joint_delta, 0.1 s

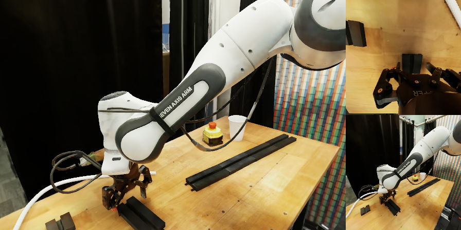R joints 2 41 33 -99 -28 129 -145, 567 338 15, -2 -2 -100, 20 -98 2, 84. Camera 87 492 482, 78 -51 -35, -56 -83 -4

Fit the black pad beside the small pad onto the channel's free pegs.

R502513497506496520500496
